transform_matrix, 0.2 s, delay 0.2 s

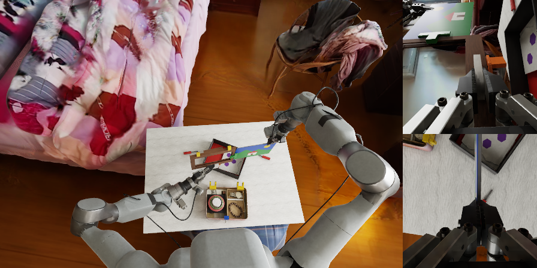R 521 -286 279, -5 23 -97, 99 14 -2, 4. L 468 -27 168, 54 -84 0, -1 0 -100, 8. Camera 49 49 1391, 44 -2 -90, -6 -100 -1
right matrix: -0.136 0.989 -0.053 0.521 0.963 0.144 0.226 -0.286 0.232 -0.021 -0.973 0.279; gripper: 0.004
left matrix: -0.839 -0.007 0.545 0.468 -0.545 -0.002 -0.839 -0.027 0.007 -1.000 -0.002 0.168; gripper: 0.008

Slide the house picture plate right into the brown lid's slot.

right matrix: -0.139 0.989 -0.052 0.520 0.963 0.147 0.226 -0.280 0.231 -0.018 -0.973 0.276; gripper: 0.000
left matrix: -0.838 -0.008 0.545 0.467 -0.545 -0.001 -0.838 -0.027 0.007 -1.000 -0.003 0.168; gripper: 0.000
